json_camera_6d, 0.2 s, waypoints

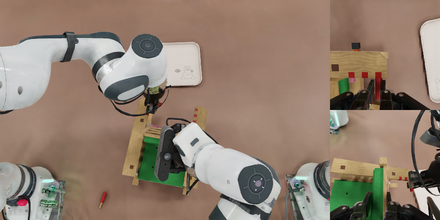R -1 92 755, -46 -11 88, 14 -99 -5, 26. L -31 -24 907, 2 34 94, 19 -92 33, 11. Camera 1034, -2 -35 -94
{"right": {"position": [-0.001, 0.092, 0.755], "rotation": [-0.878, -0.105, -0.467, 0.143, -0.989, -0.046], "gripper": 0.026}, "left": {"position": [-0.031, -0.024, 0.907], "rotation": [-0.982, -0.167, 0.086, 0.186, -0.924, 0.333], "gripper": 0.011}}

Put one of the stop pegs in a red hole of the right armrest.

{"right": {"position": [0.000, 0.092, 0.756], "rotation": [-0.878, -0.105, -0.466, 0.143, -0.989, -0.045], "gripper": 0.000}, "left": {"position": [-0.032, -0.024, 0.907], "rotation": [-0.981, -0.176, 0.080, 0.193, -0.921, 0.338], "gripper": 0.000}}
